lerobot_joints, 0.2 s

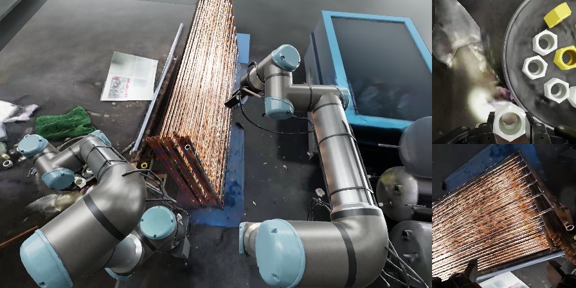R joints 95 -101 101 -108 -66 -51, 457 31 361, 26 43 -87, -86 50 -1, 87. L joints 142 -94 126 -122 -90 147, 141 646 92, 0 0 -100, 100 -9 0, 40. Camera -164 45 1037, 51 4 -86, 11 -99 2
{"right_j1.pos": 94.5, "right_j2.pos": -101.4, "right_j3.pos": 101.0, "right_j4.pos": -108.0, "right_j5.pos": -65.8, "right_j6.pos": -51.1, "right_grip.pos": 100, "left_j1.pos": 142.0, "left_j2.pos": -94.5, "left_j3.pos": 126.4, "left_j4.pos": -121.7, "left_j5.pos": -89.8, "left_j6.pos": 147.2, "left_grip.pos": 45}

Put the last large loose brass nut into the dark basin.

{"right_j1.pos": 94.5, "right_j2.pos": -101.4, "right_j3.pos": 101.0, "right_j4.pos": -108.0, "right_j5.pos": -65.8, "right_j6.pos": -51.1, "right_grip.pos": 100, "left_j1.pos": 133.0, "left_j2.pos": -85.3, "left_j3.pos": 117.1, "left_j4.pos": -121.6, "left_j5.pos": -89.8, "left_j6.pos": 146.1, "left_grip.pos": 0}
